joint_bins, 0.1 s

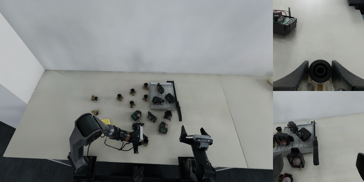R joints -4 1 1 14 19 -6, 179 -293 150, 96 0 -28, -4 -99 -13, 99. L joints -50 111 -30 49 -44 -12, 144 -47 12, 1 -80 -61, -100 -1 0, 30. Camera -94 -2 937, 54 2 -84, 4 -100 0

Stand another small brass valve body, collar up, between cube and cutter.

128 128 128 128 128 128 255 128 128 128 128 128 128 42
